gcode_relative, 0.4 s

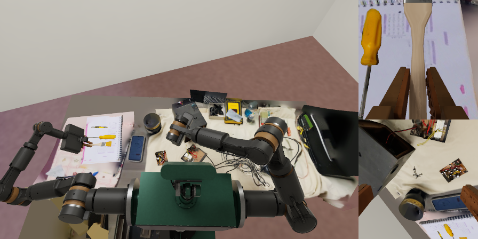R 333 11 290, 26 -3 -96, -86 45 -25, 72. L 351 539 92, 4 -59 -81, -100 -6 -1, 12. Camera -130 32 1237, 50 -1 -87, 2 -100 2

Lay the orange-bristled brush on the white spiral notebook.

T1 G91 G1 X0.0 Y0.0 Z0.0 A0.0 B0.0 C0.0 S71.3
T2 G91 G1 X-0.7 Y1.3 Z0.5 A0.4 B0.1 C0.0 S0.0
